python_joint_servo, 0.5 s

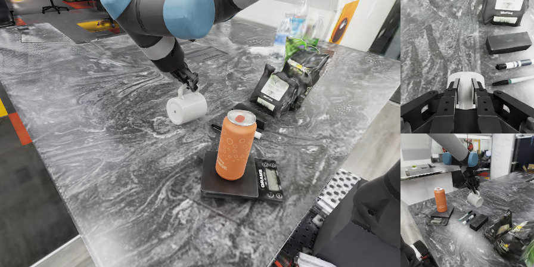R joints -178 -68 102 -116 -125 105, 553 14 127, -10 -58 -81, -99 17 -1, 17. Camera 210 454 427, 42 -63 -65, -80 -59 5
arm.servo_j([-3.102, -1.186, 1.782, -2.018, -2.183, 1.831])
arm.gripper.move(0.017)

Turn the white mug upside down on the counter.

arm.servo_j([-3.183, -1.261, 1.831, -2.105, -2.000, 1.666])
arm.gripper.move(0.000)
